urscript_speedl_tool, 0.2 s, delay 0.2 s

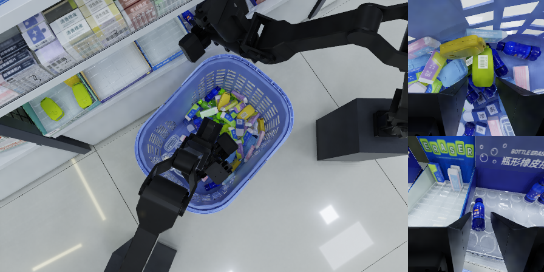R -18 707 398, -58 53 61, 72 -1 70, 28. L 36 994 66, 33 94 -5, -74 23 -63, 41. Camera 1058, 0 99 15, 100 0 0

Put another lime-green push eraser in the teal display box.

speedl(in_tool([0.000, 0.000, 0.000, 0.00, 0.00, 0.00]), a=5) # right
rq_move(171) # right
speedl(in_tool([-0.001, -0.001, 0.012, 0.00, 0.00, 0.00]), a=5) # left
rq_move(131) # left
